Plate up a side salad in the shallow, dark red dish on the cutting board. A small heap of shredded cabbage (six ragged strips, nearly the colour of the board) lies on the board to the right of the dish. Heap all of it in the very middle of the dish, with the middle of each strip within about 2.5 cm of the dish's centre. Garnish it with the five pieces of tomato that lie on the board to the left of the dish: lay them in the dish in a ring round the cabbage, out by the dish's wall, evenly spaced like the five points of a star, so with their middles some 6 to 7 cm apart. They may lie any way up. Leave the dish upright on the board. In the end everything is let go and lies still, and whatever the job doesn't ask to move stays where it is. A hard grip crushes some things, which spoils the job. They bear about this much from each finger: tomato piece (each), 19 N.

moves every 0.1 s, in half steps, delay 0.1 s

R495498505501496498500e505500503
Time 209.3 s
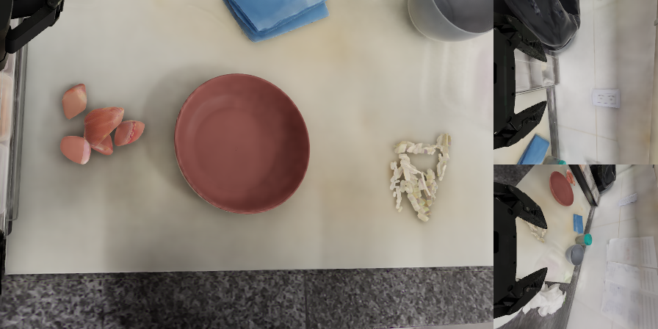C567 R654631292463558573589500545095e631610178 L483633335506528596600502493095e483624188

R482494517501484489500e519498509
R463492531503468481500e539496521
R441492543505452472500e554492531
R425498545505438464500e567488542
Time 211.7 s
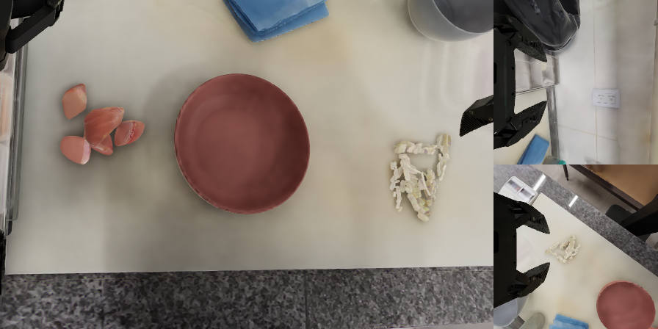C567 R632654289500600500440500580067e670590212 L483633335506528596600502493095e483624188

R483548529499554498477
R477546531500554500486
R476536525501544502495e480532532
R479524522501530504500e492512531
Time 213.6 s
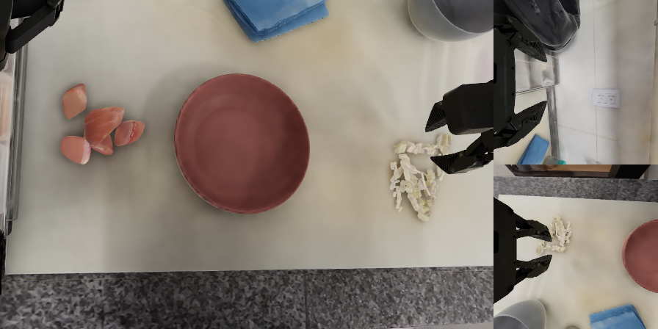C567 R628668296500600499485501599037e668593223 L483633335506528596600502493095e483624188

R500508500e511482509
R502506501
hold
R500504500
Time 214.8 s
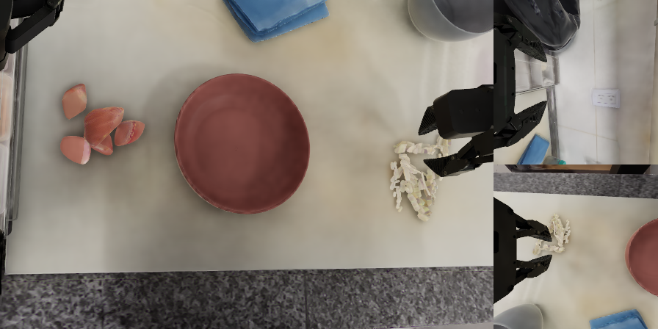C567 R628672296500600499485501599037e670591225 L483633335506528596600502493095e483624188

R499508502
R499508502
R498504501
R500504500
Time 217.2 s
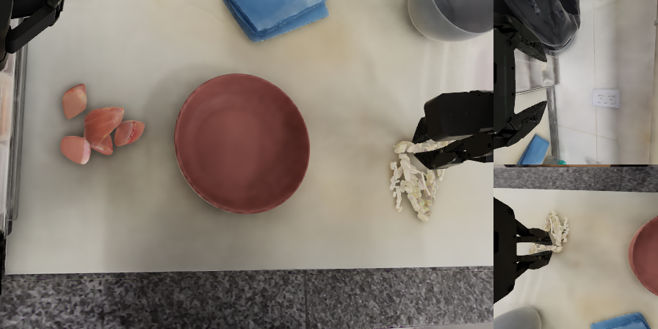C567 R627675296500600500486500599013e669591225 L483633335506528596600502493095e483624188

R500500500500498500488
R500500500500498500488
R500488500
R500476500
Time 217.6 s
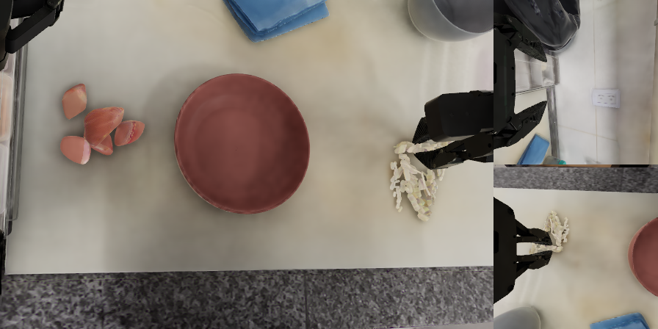C567 R627675296500600500485500599012e669591225 L483633335506528596600502493095e483624188

R500450500
R500434500
R501436504
R501450502
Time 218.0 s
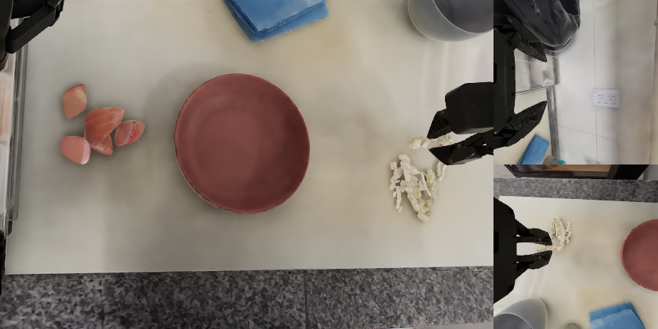C567 R627665296500600500485500599012e672587226 L483633335506528596600502493095e483624188

R500474500
R500490500e506486507
Re506488507
hold
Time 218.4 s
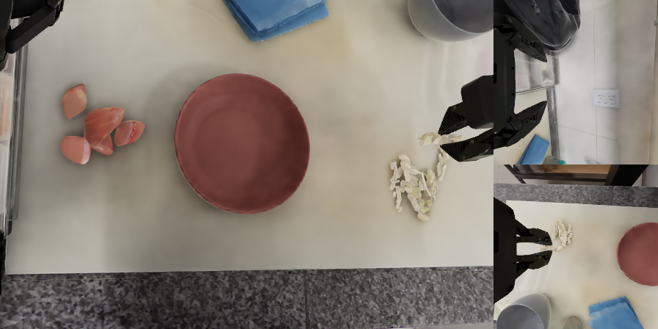C567 R628660296500600500485500599012e673584227 L483633335506528596600502493095e483624188

hold
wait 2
R475496499500496500490
R449492495500490500490
R404488491501482502490
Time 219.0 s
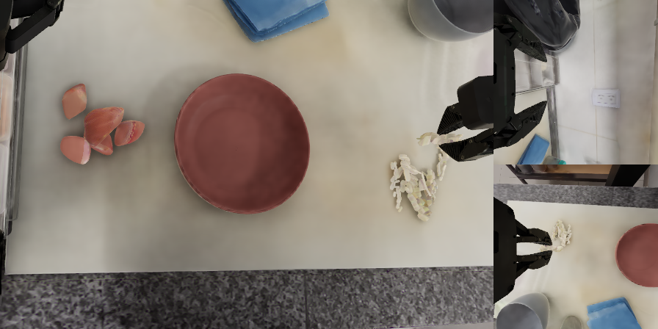C567 R625660295501600500483500599012e672586229 L483633335506528596600502493095e483624188

R377484490501476502490
R354486488501472504490e443556574
R350486491501472504490e433552582
R352488491502470501490
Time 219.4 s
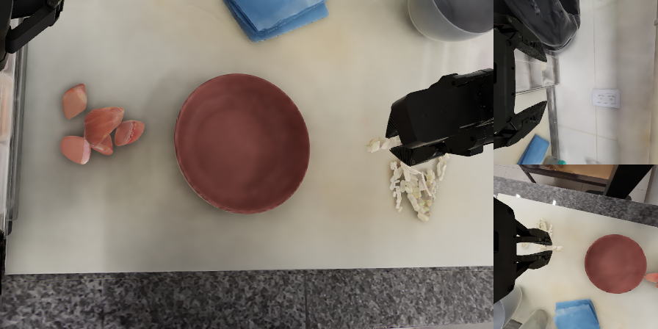C567 R602658292501600499468501595012e663595239 L483633335506528596600502493095e483624188

R353492493503472503490
R357494493502470501490
R360492495502470499490e402480626
R383524497502474499490e410494587
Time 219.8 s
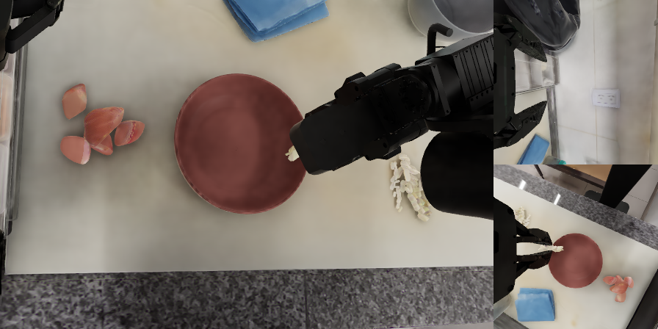C567 R573658288499600498450501587012e648599259 L483633335506528596600502493095e483624188

R407556502504480499490
R453570496499490498490
R483566492
R502552493e498500501
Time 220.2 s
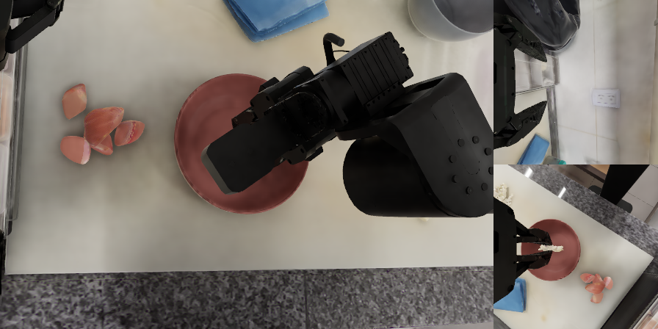C567 R558667289499600501441499580012e635600268 L483633335506528596600502493095e483624188

R504538493e498492509
R503514503502500499514
R503504503502502499513
R502502501500500500511
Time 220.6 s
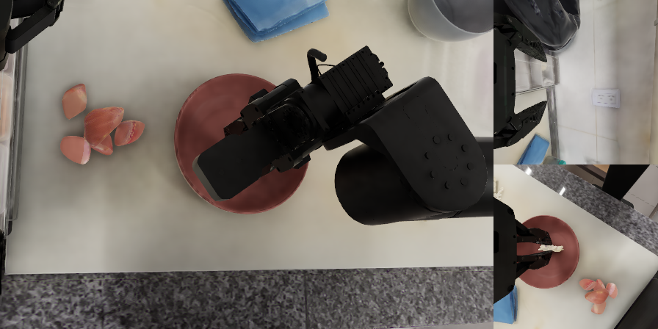C567 R558673288499600500441500581016e635600268 L483633335506528596600502493095e483624188

hold
hold
hold
hold
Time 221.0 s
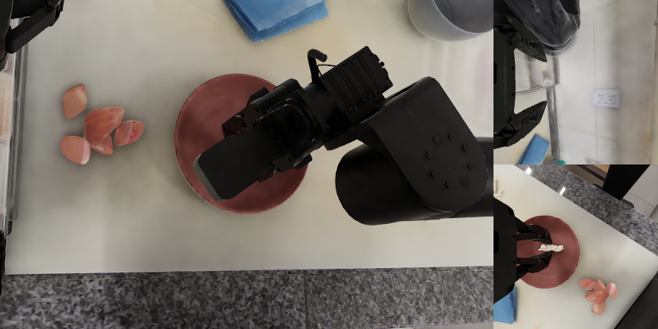C567 R558674288499600500440500580024e635600268 L483633335506528596600502493095e483624188

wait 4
R500474500
R500448500
R522418506502492499516
R548402508502486499516e558426523
R595434515502474501513e608412487
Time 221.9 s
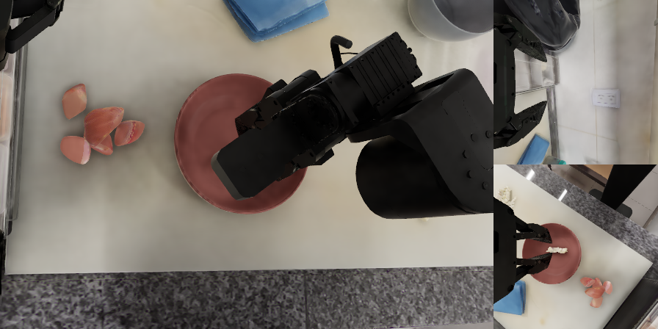C567 R561663287500600498438501578031e640594269 L483633335506528596600502493095e483624188

R629472523504464501505
R655496520503466497500
R652500519503466497500
R652500517501466498500
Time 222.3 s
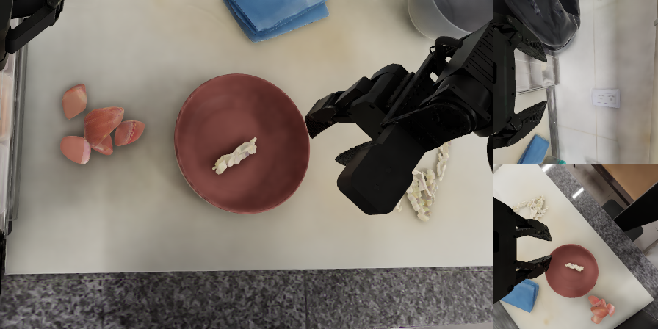C567 R584657289498600500419499558039e663577260 L483633335506528596600502493095e483624188

R655500520501466496500
R657500521501468496500
R653502520501468498500
R648518520501474498500
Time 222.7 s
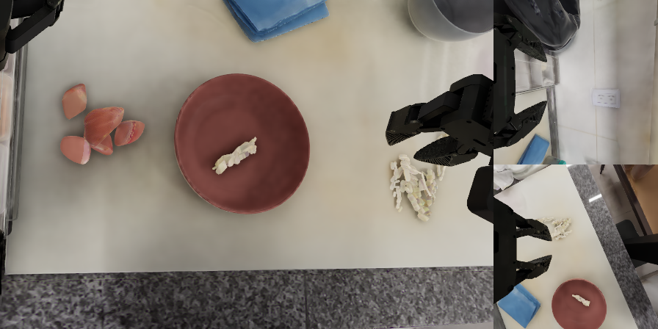C567 R612658291499600499406499533039e676562245 L483633335506528596600502493095e483624188

R642532517501480498500
R604538509501490498500
R574536505
R532522497
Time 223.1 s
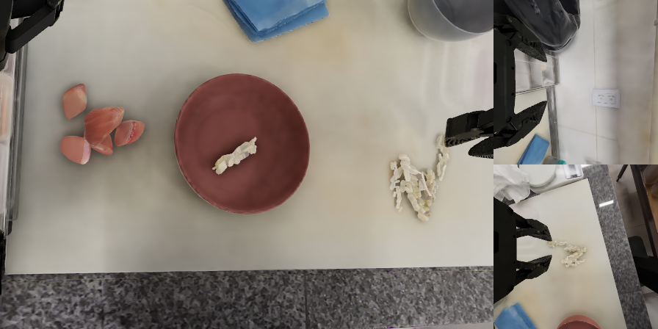C567 R636664295499600501402499521039e678557238 L483633335506528596600502493095e483624188

R514508496
hold
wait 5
R500518500
R500534500
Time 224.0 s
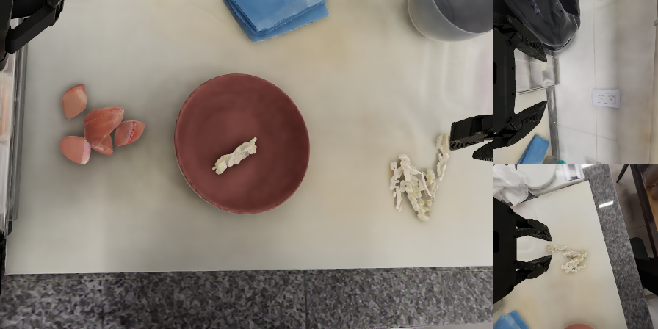C567 R639666295500600500402500521039e678558238 L483633335506528596600502493095e483624188

R499540498
R499538498
R499530498
R500522500
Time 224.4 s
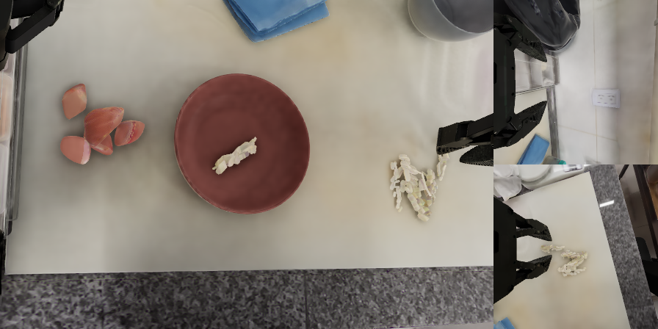C567 R639673294500600500402500521039e678560240 L483633335506528596600502493095e483624188

R501512502500500500461
R501504502500500500461
R501500502500500500470
R501500502500500500485
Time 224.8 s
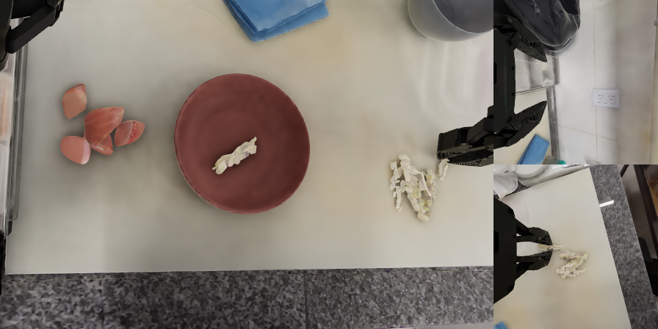C567 R639675294500600500402500521016e677561241 L483633335506528596600502493095e483624188

R501500502500500500485
R501500502500500500485
R501488502
R501476502
R501448504
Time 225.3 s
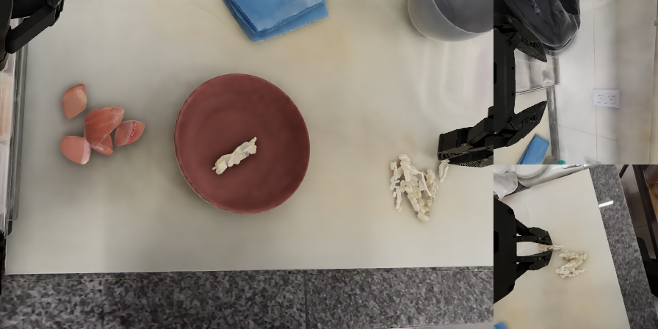C567 R639674294500600499402500520016e677561240 L483633335506528596600502493095e483624188

R499430504
R500432508
R502446508
R504470505
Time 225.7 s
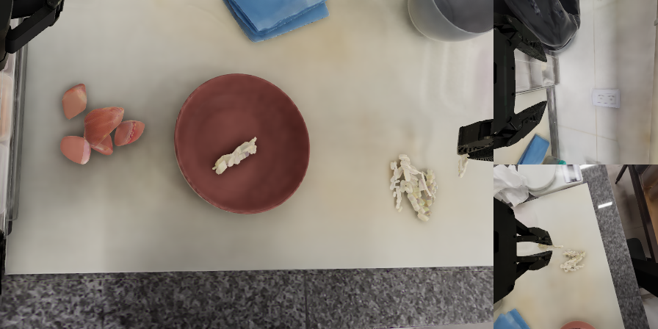C567 R639663294500600499402500520016e679557237 L483633335506528596600502493095e483624188

R502488506
R501496502
R501496502
R501496502
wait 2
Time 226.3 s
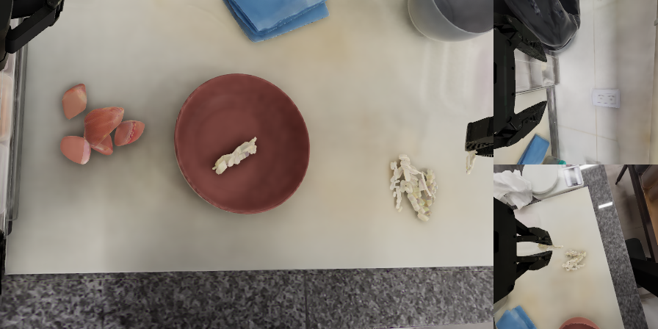C567 R639660294500600500402500521016e679556237 L483633335506528596600502493095e483624188

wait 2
R475496501500506500490
R450494499500512500490
R408492496501518502490
R382492493499524504490
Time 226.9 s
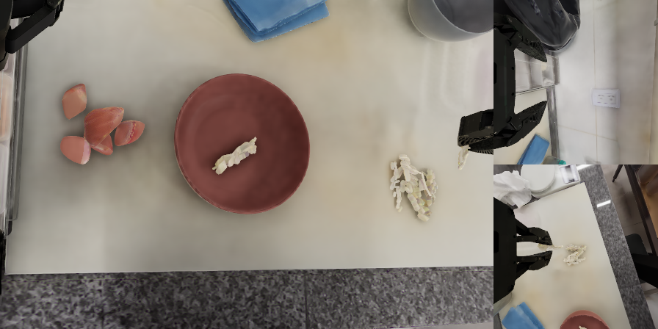C567 R633659295500600501404500528016e678557238 L483633335506528596600502493095e483624188

R362492490500526508490
R359494491503526510490
R356498488504526514490
R354500488506526515490
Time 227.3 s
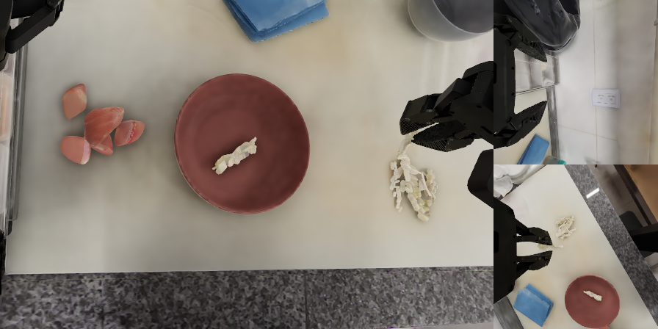C567 R607656296496600504413495548016e675563245 L483633335506528596600502493095e483624188

R356502488507526517490e455584548
R353504484509526518490e440602545
R352508480509528518490
R347506478507526519490
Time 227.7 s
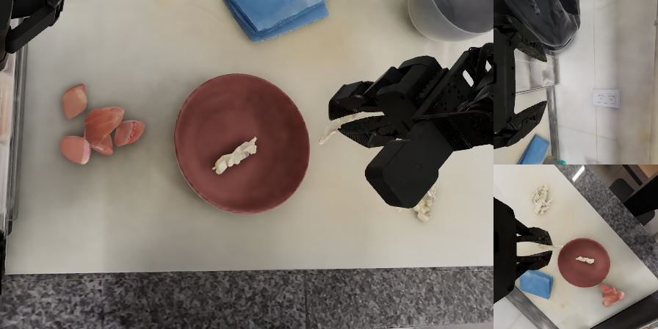C567 R581656297488598515427481566015e665579255 L483633335506528596600502493095e483624188

R364528481509522516490
R383552482508518512490
R436568480499508504490e438568492
R473566485e475544476
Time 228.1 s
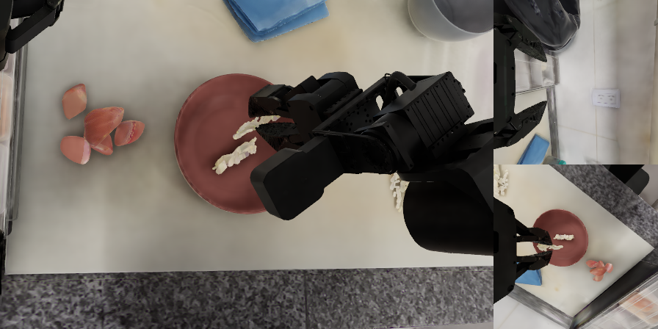C567 R557662296482595524440470574015e648596262 L483633335506528596600502493095e483624188

R498552494
R500536494
R499518496500502500514
R499508496500502500512
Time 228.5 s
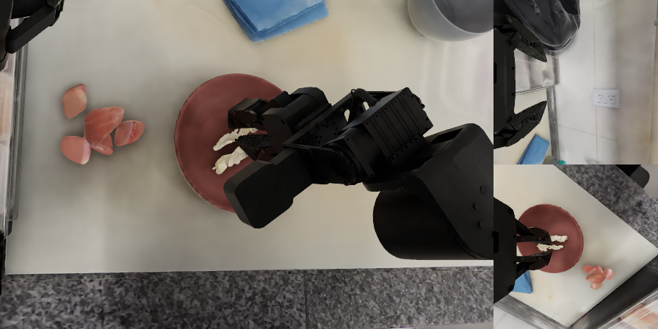C567 R556670295482596523441471575016e645601259 L483633335506528596600502493095e483624188

R497504497501500502510
hold
R501502498
hold
